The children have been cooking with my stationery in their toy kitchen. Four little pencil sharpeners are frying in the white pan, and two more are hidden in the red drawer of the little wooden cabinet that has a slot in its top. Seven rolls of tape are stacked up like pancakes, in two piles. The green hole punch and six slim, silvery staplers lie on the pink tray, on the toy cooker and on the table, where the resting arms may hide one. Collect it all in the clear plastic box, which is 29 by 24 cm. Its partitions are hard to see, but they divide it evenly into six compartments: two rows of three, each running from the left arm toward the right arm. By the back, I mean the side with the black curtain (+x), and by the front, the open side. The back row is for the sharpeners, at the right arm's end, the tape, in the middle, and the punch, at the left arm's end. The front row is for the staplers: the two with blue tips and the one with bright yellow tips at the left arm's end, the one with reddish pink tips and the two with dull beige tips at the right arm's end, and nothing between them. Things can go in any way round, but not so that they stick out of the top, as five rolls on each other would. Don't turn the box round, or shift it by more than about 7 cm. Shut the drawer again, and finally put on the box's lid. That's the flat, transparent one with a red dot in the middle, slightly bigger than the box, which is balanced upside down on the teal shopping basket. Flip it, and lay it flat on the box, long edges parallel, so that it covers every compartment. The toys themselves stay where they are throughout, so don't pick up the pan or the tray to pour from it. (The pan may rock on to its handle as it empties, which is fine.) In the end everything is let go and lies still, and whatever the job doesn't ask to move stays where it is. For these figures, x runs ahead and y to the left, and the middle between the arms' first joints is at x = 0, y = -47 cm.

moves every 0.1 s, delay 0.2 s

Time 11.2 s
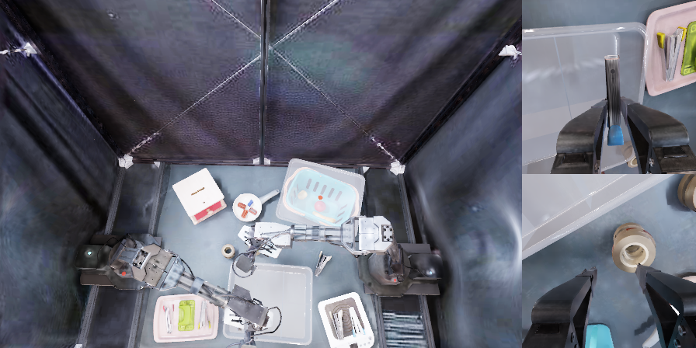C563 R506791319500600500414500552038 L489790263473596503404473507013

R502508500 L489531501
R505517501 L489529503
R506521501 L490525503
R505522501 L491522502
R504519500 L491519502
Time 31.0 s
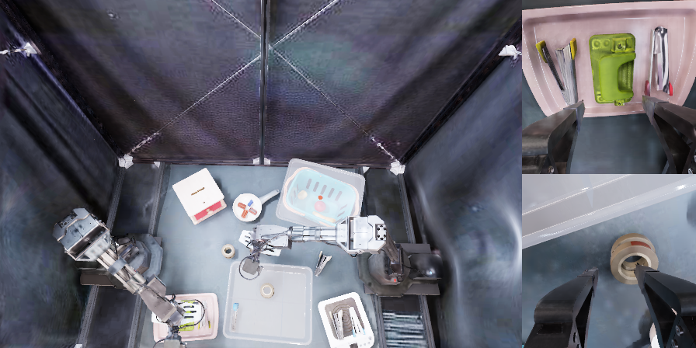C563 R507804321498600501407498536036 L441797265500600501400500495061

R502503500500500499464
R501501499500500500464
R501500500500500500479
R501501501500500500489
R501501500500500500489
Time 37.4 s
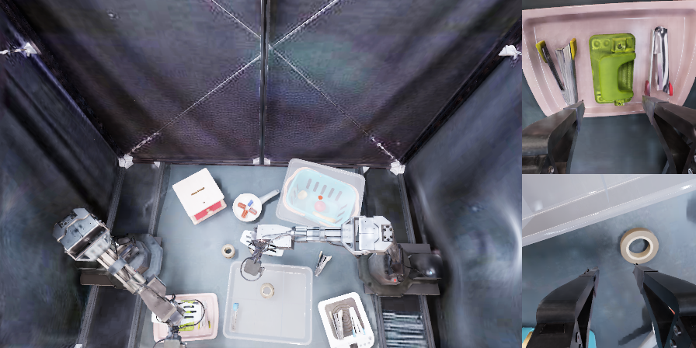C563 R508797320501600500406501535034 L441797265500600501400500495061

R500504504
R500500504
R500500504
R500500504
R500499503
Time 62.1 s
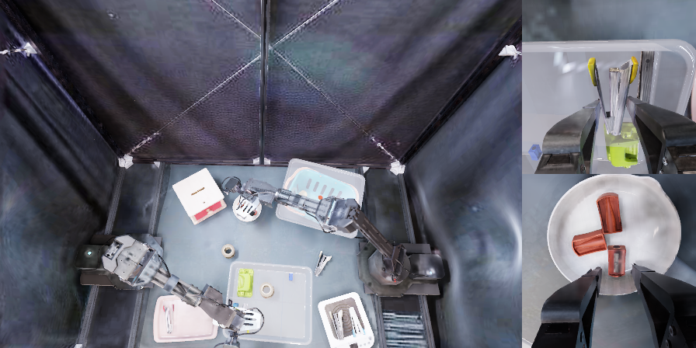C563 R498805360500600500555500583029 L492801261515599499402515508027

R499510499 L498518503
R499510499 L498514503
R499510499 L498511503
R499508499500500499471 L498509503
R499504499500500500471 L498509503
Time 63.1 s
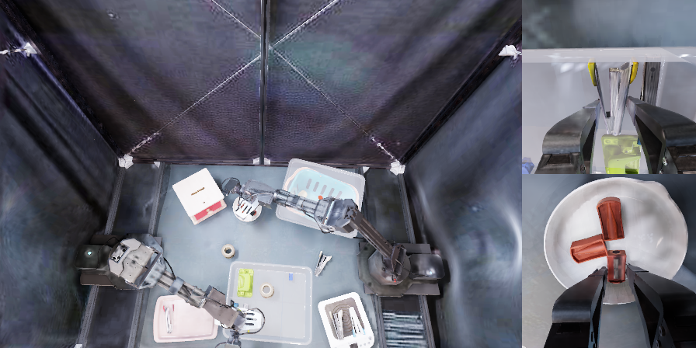C563 R497807360500600500555500583018 L492807262514599500401514509027

R502502499 L500501501500499501505
R502502499
R502501499 L500499498
R502501499 L500499498
L501498499
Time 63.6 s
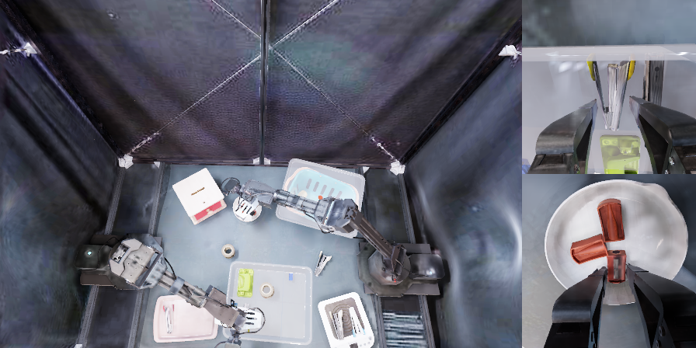C563 R497807360500600500555500583018 L492808262513599501401513508034

R501487499 L501498499
R501473500 L501498498
R501454499 L500484499
R497435500501499502490 L497471499
R500436486502489504490 L495451499
R505445473503480506490 L494436498
R512464453503468507490 L481442496499499498500
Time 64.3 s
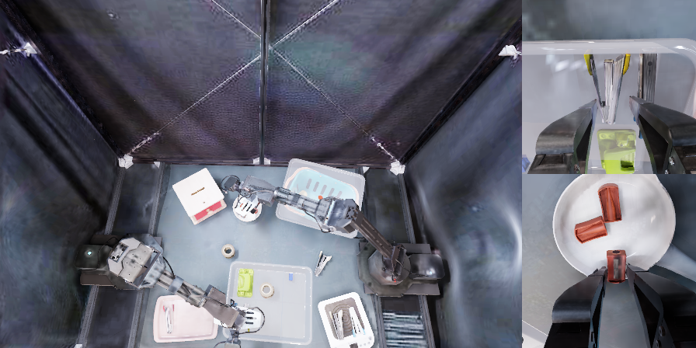C563 R499797358504600498554499584018 L491804263511599501401511508034

R517479440503460507490 L469454496499498499500
R520487435503456507490 L447477494499497502500
R522491435503456506490 L431495495500495504500
R524493439503456506490 L423505495500495505500
R526494441504456506490 L421508496500495504500
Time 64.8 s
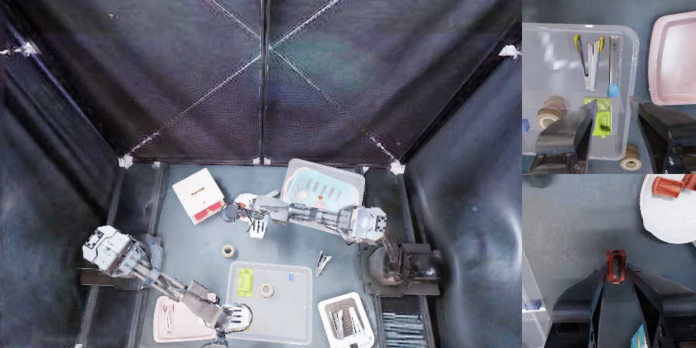C563 R506788336497600501502499600018 L479786262511599501401511501034

R529496442505457505490 L421510497500494505504
R531498443505457505490 L421511497500494505500
R533500445506456505490 L424514498500494505500
R534501447506456505490 L428515499500495505500
R535502449506457504490 L445522500501497504500
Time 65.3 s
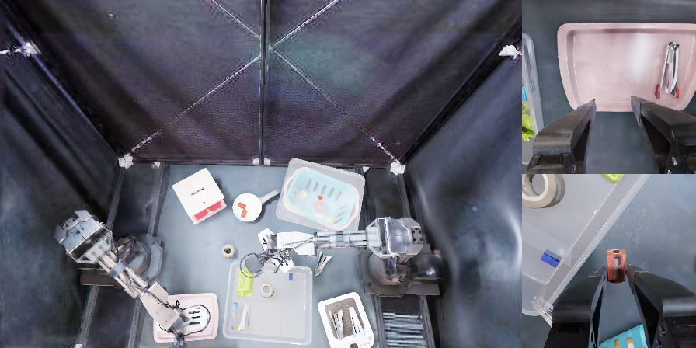C563 R518789309489599503437491577018 L446788260504600501401504489037

R535503450506459504490 L460528502501499503500
R531504458506465503490 L477528503
R525503465505471503490 L488524503
R518503477503480502490 L493516503
R513502485502486501490 L495511503
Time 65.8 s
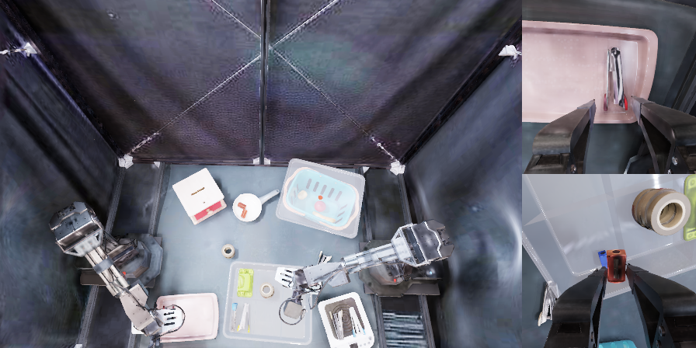C563 R533790287481598502405481524018 L428796259501600500401501484037

R508502494501493500490 L495507503
R504501498501497500490 L495507504
L495507504
L495507504
L496505503
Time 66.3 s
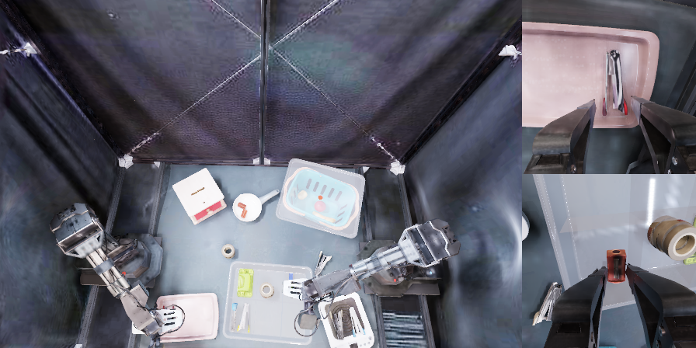C563 R537790282479598502403479508018 L427798259501600500401501484037

L499502501
L499501501
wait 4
R498509500 L500508502
R497519500 L499517504500499500500
R495528498 L500521503
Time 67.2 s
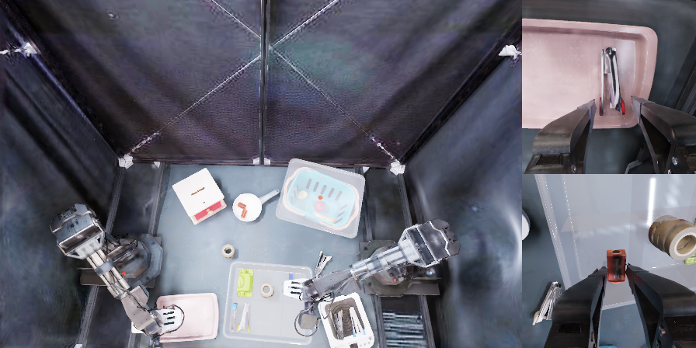C563 R537791282479598502403479508018 L426800260500600501401500485037

R495532497 L500521502
R495531497 L501517501
R496528497 L501513500
R497524497 L501507500
R498521498 L501503501
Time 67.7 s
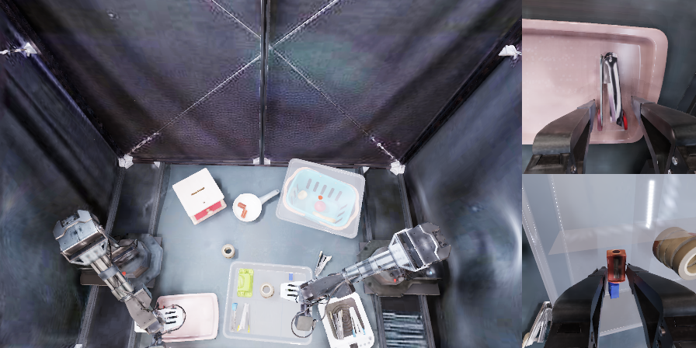C563 R535800281478598502403478507018 L425807260500600501401500485037

R499517498
R499514499
R501511500
R501507501
R502506501 L500501501500499500463
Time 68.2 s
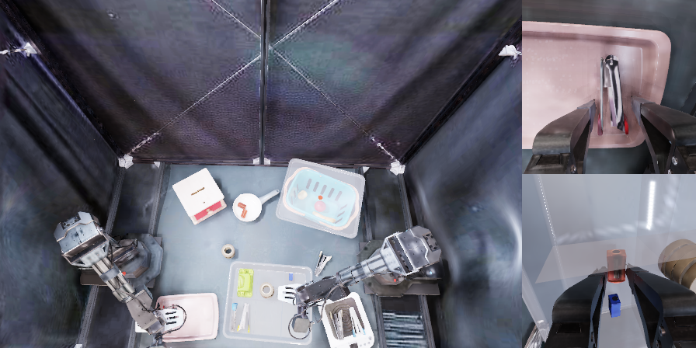C563 R533806280478598502403478507018 L426808260500600501401500485037

R502505501 L501500500500499500463
R502505501 L500500501500500500477
R502505501 L500500500500500500477
R501504501 L501500500500500500477
R500502500500500499514
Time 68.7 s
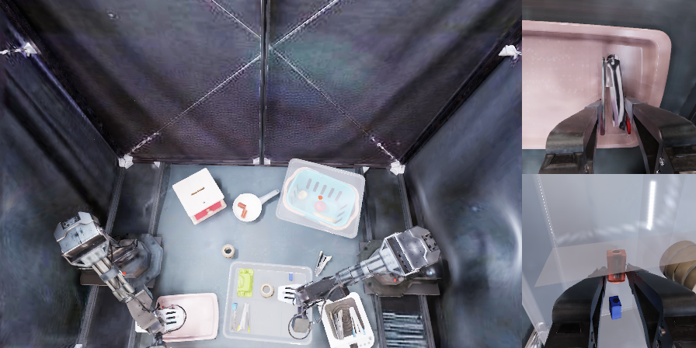C563 R533807280479598502403479507018 L426809260500600501401500484024

R500502500500500499508
R500501501500500500505
hold
hold
hold
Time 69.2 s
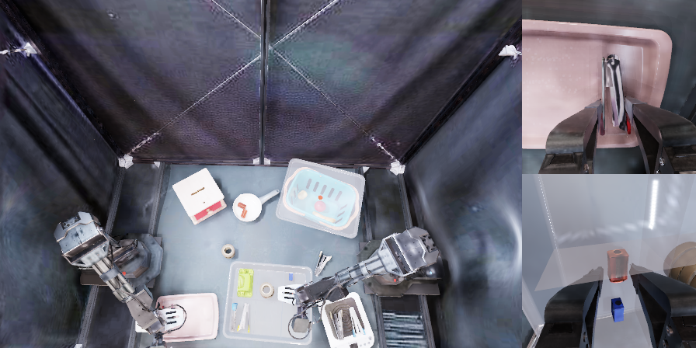C563 R534808280479598502402479507025 L426809261500600501401500484024

hold
L500487500
L500474500
R502485500 L503455498
R504471500 L507443494498500498490
R506452499 L524451494498501496490
R507441497 L539463494498503495490
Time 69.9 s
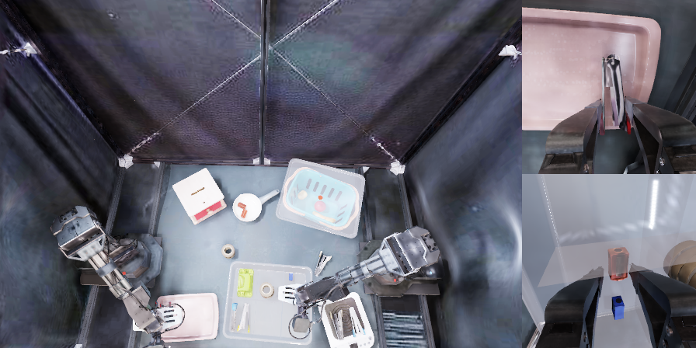C563 R535806280480598502402480507025 L425800262498600503401499484024

R502438503498504501500 L558479496498503494490
R498440510497509501500 L569489495499503494490
R483458530494522502500 L575495495499504493490
R471474549492534502500 L577495494499504493490
R462487562491542502500 L578494494498504492490
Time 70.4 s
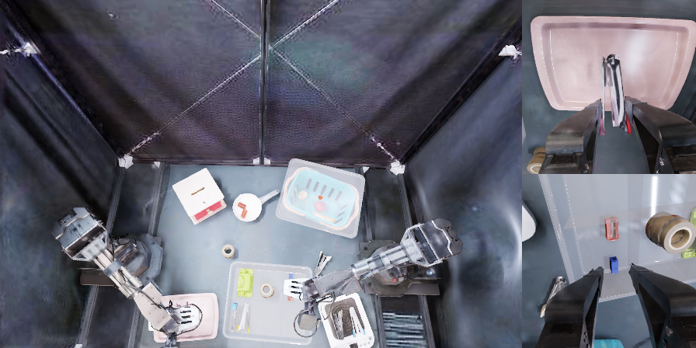C563 R537784283481598502403481514025 L445790261503600503401504489024

R459495565491544501500 L578494494498504492490
R458499565490544500500 L577494494498504492490
R458499565490543501500 L578492494498505492490
R458498566490544501500 L579491494498505492490
R458498566490544501500 L578490495499504492490
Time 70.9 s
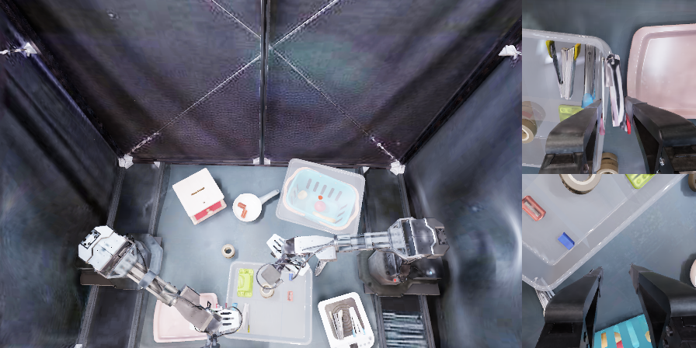C563 R521780309480598501432485571025 L477792261511599503401511496024

R458501566491543501504 L578490495499504491490
R458504566491541501500 L578489494499504491490
R459510565492539501500 L574487495498504492490
R460515565492537501500 L570485496498504492490
R462520561493534502500 L558484495498503492490
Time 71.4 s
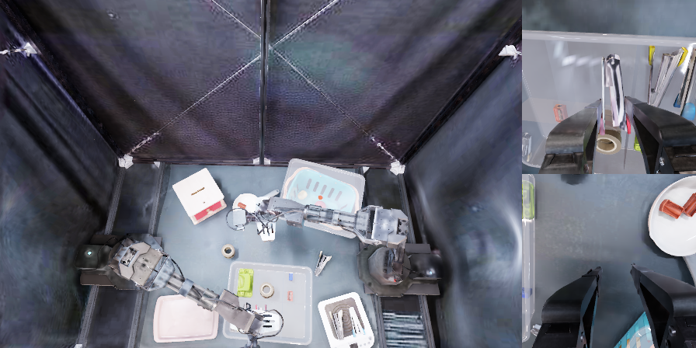C563 R504782338481598501492498600028 L510794260519598502402518504024

R464521558494531502500 L548483494498502493490
R472523543496523502500 L534482494498502494490
R480523531497516502500 L525482494498502495490
R487517518499508502500 L516481496498501495490
R491511509500504502500 L510481497498500496490
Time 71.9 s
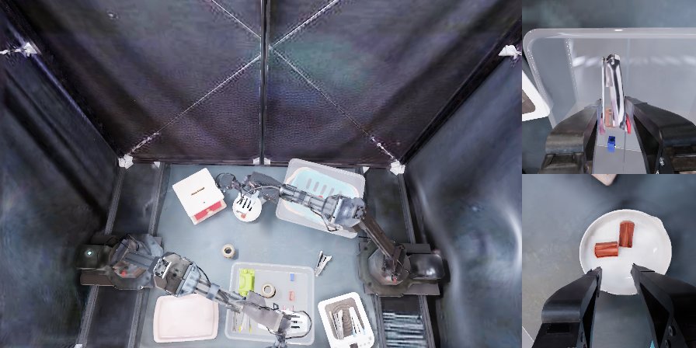C563 R490795362482598500538507592028 L530795259523597502403523508024

R493501504501502503500 L507482497498500496490
R494495504501501503500 L506482497498500496490
R496494502 L506482497498500496490
R497493502 L506482497498500496490
R497493502 L504484497498500496490
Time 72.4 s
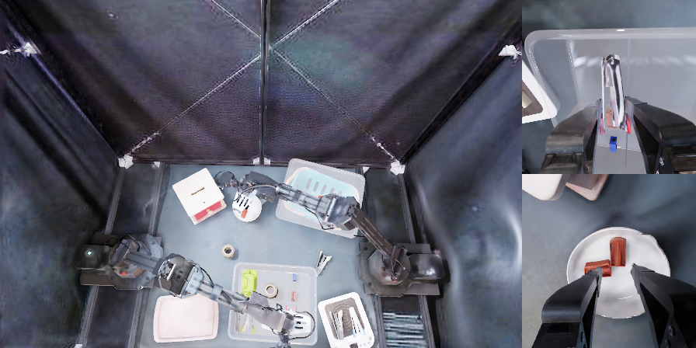C563 R488801365481598499543509590028 L532795259524597501403523508024

R497493502 L502487498499500497490
R497493502 L501488498
R497493501 L500490498
R497494501 L499491498
R498495501 L500493498
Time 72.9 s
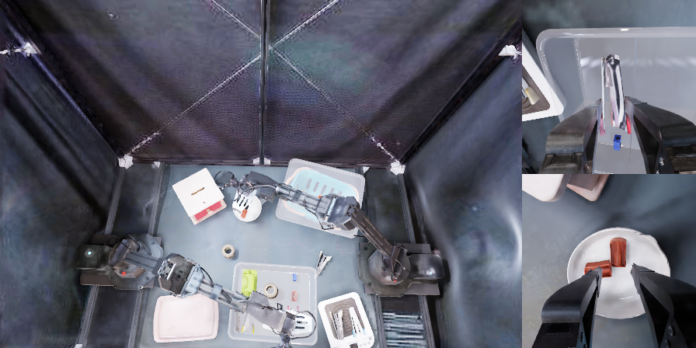C563 R488800365481598500543509590028 L534793259526597500404526508024

R499496501 L500496498
R499497500
R500497501
R500498500
hold
hold
R500498500
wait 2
R500507501
R499515501500499500500
R499520501
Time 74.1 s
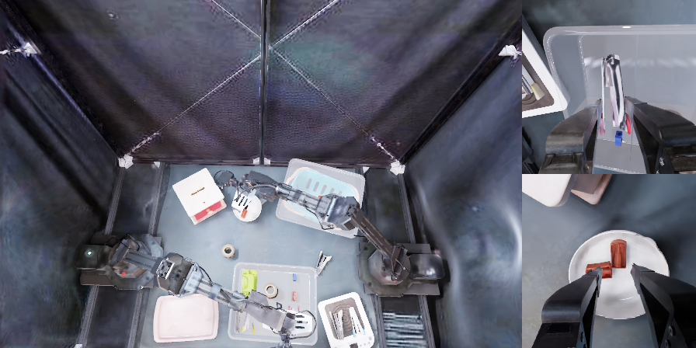C563 R487800365480598500543509590028 L534791259527596500404527508024

R500526500
R501528499 L507505498499500498490
R501528498499499497500 L515508497499500497490
R502523498499499497500 L519518497500499496490
R503518498499499497500 L520530499
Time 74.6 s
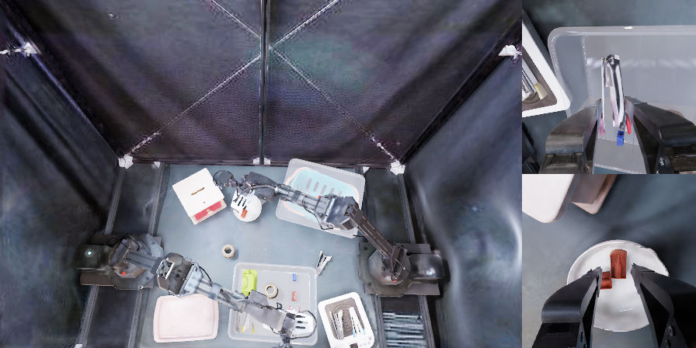C563 R485802366477597501543509590028 L535790258529596499405529507024

R504516499499499497500 L516536501
R504516499499499497500 L512536502
R504515499 L508532503
R504515499 L507529505
R503511499499499498472 L506524506
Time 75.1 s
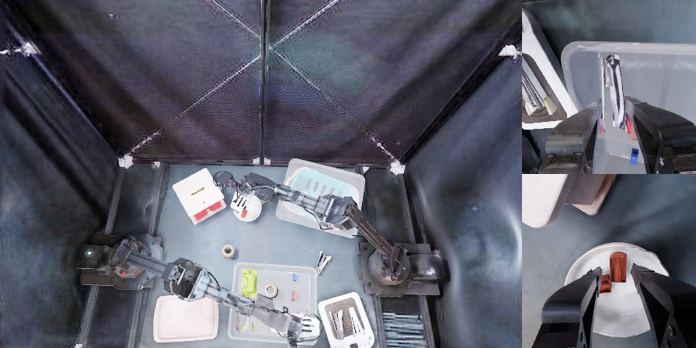C563 R485804366478598501543509590028 L542798256532595499406532507024

R502507499500499499472 L506520507
R501504499500500499483 L504515507
R501504500500500499483 L503512508
R504491500500500499483 L502510507
R507478500 L501510507
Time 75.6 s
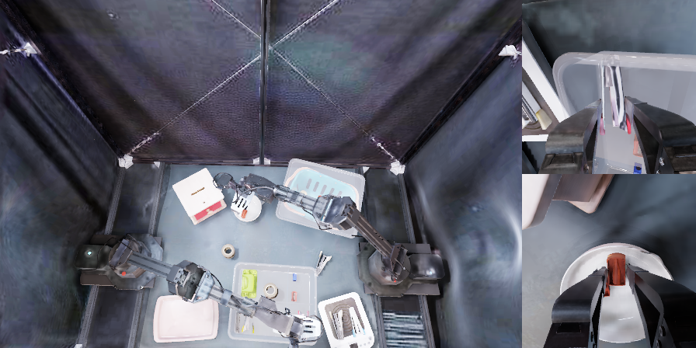C563 R486806366479598500542509590018 L544803256532595499406532507024

R511460497500501499490 L500511508501499501514
R512441494500502501490 L500511508501500501507
R514443479500509500490 L500509507
R517455462500516498490 L500506505
R520471443499520495490 L495492502
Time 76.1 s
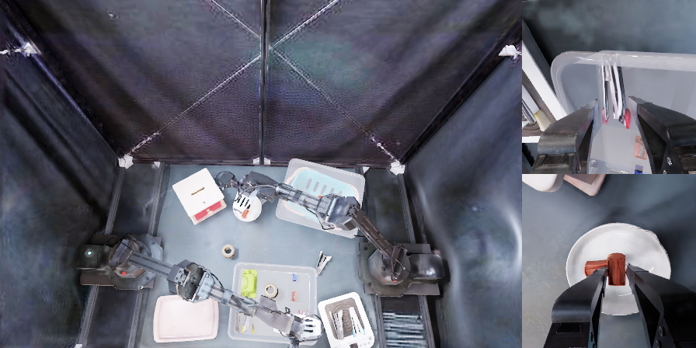C563 R490798364483599499544508589018 L544805257533594499406533507031

R519480429499521494490 L490479501
R522484426499522494490 L484456500
R525486430499523494490 L483435498
R531487435500524493490 L472438503499500499500
R536489438500524493490 L461451508499500501500
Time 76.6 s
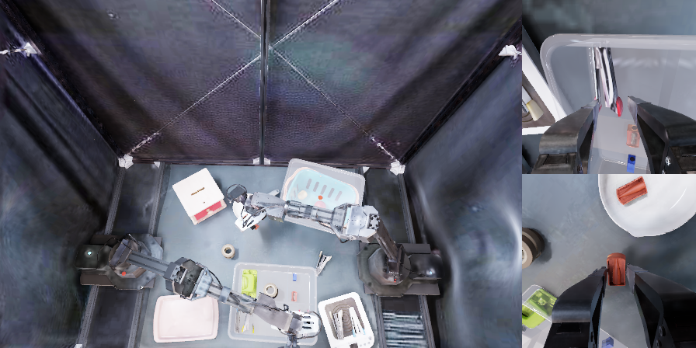C563 R500792339494600500574504568018 L541800259530595501405530507030

R540491439501523493490 L447470516499500503500
R544493441501523492490 L438485522499499505500
R548494444502522492490 L435495528499498506500
R552495447502523492490 L435499533499497507500
R551496451502521492490 L438502540499494507500
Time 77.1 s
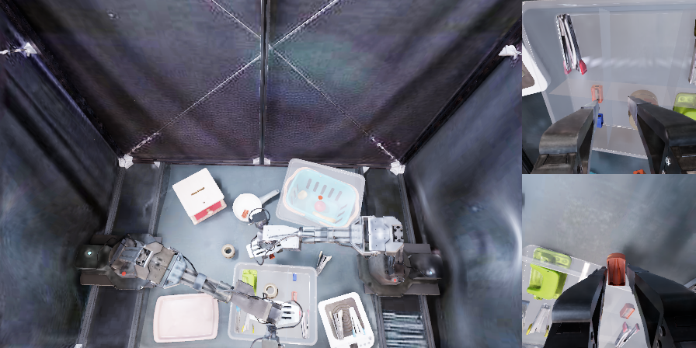C563 R517791312507600500594493533018 L521786266525597501403525506030

R550498455502519492490 L440503544499493507500
R542498464502516494490 L443505548499491507500
R535498471502513495490 L445507550499490508500
R525499480501509496490 L450509554498488508505
R519499485501506497490 L452511556498486509505
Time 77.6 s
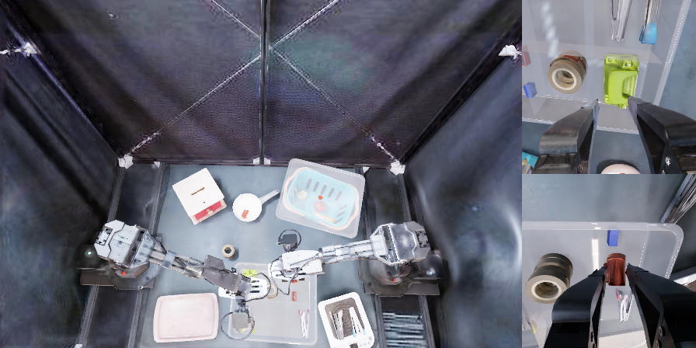C563 R537791293518598499598482501018 L494787285515599502401515496030

R511498492501503498490 L458511556499485508500
R506498495 L461511553499486508500
R504498498 L467513542499489507500
R504498498 L472514534499491506500
R504498498 L481515521499494505500
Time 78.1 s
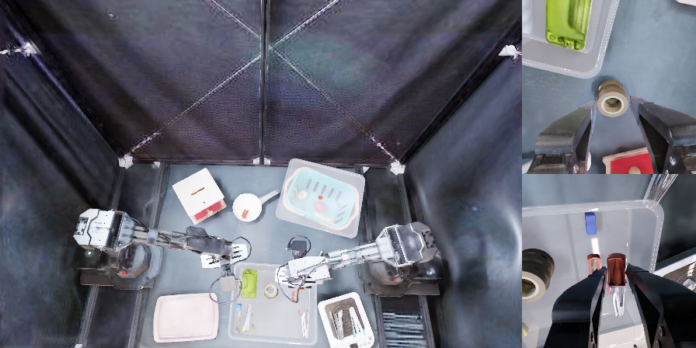C563 R542791289520598498598480494018 L476789310504600502403505475035

R504498498 L488515511499496504500
R503499498 L493511504
L494509500
L495508499
L496508498
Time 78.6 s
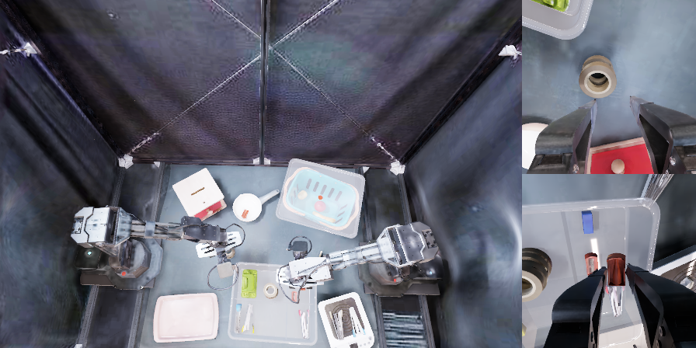C563 R543791288521598499598479494018 L471792318501600501406502467035

L496507498
L496507498
L496507499
L498505499
L499503499
hold
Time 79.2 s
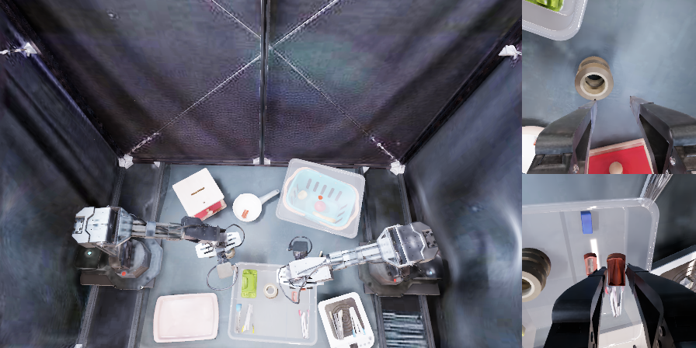C563 R543791288521598499598479494018 L470794318500600501406500467035

hold
hold
R501509499
R501519497
R503526497
R505532498
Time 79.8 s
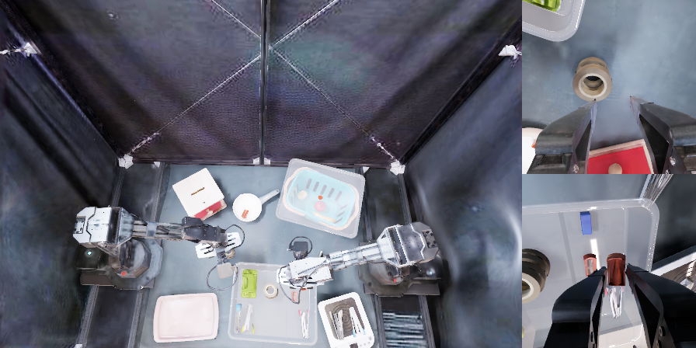C563 R543792288521598499598479494018 L470794318499600501406499467035

R506530498
R506528499
R506524499
R505522499
R504517499
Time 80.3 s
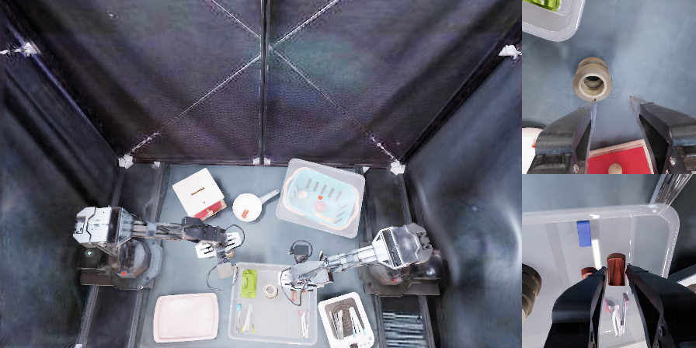C563 R545802288520598499598480494018 L470794318499600501406499467035

R504515499
R503511499
R503508500
R502505499
R502505499
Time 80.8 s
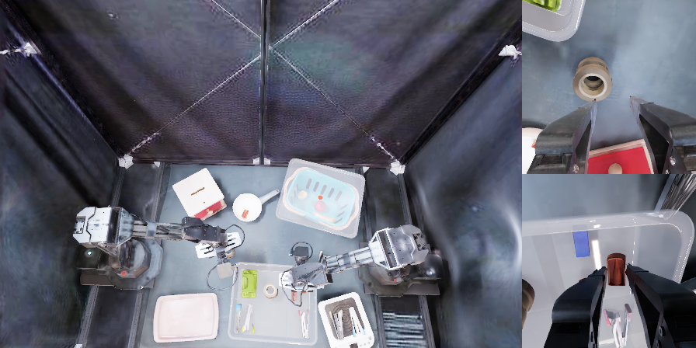C563 R545807288520598499598480494018 L470794318499600501406499467035

R502505499499500498514
R502505499499500498508
R502504500500500499505
R500502501
hold
hold
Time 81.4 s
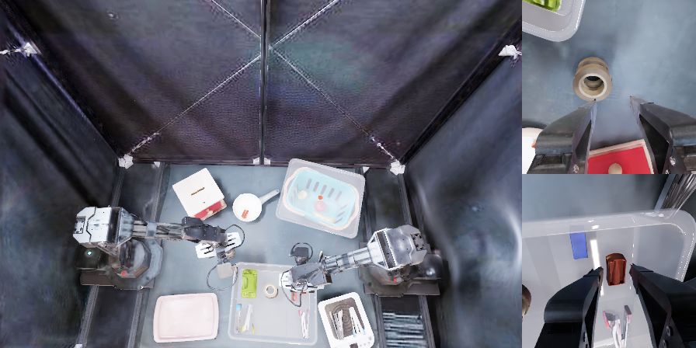C563 R546808287521598499598479494026 L470794318499600501406499467035

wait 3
R498486501 L501508500
R495472500 L501516498
R490452500 L500521498
R485438500 L499520498
R478435508500501504500 L499516499
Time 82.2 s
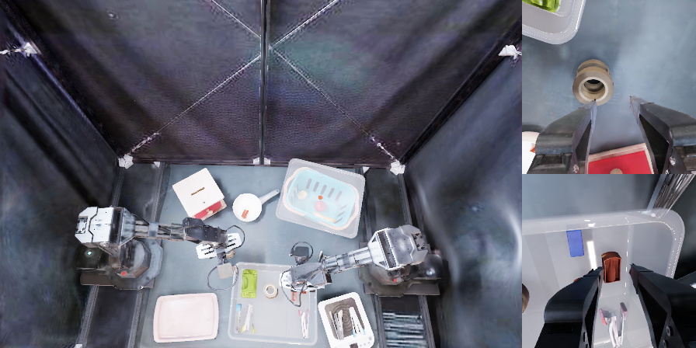C563 R546804287523597499597477494026 L470797318499600501406500467035

R472437515500503505500 L499512499
R459455532501505507500 L499507499
R450471546502507509500 L500504499
R445486555503508510500 L499502499
R444493558503509510500 L499502499
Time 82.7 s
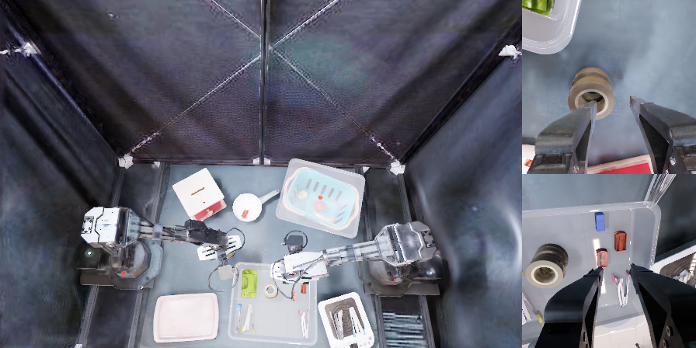C563 R535782293519598499598481492026 L470802317499600501405500467035

R443496558503509510500 L499501499
R442497559503509511500 L499501499
R445499561503508511500 L499501499500501500465
R448501563503508511500 L499501500500501500465
R454505567503508511505 L500501500500500500479
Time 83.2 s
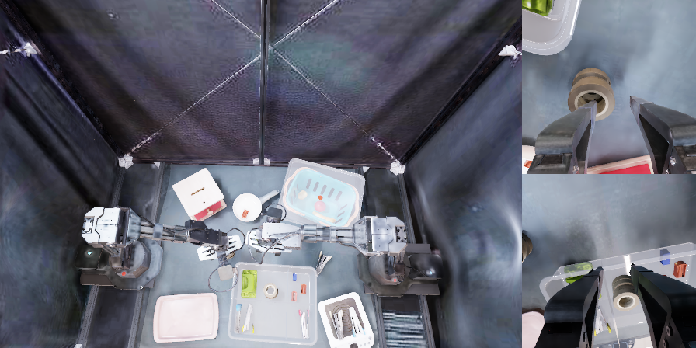C563 R512782317507600502598494479026 L470803317499600501405499467028

R458509569503507511505 L500500500500500500489
R466514568503507510500 L500487499500500500489
R472517566503506510500 L501472500500500500489
R480520549502504508500 L513462495500503499490
R485520536502503507500 L527457490500505497490
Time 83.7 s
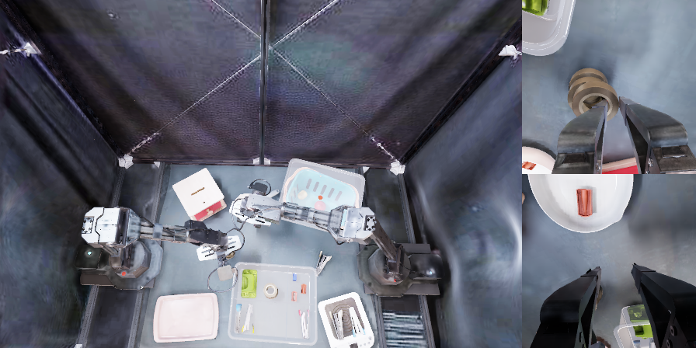C563 R495790344495600505595506469030 L469802317497600501405498468011

R489514520501502506500 L546470480500510497490
R491509510501501505500 L561483473500514497490
R494500505501500503500 L569494469500516498490
R497497504 L571497468500516499490
R497493504 L568497469500515499490
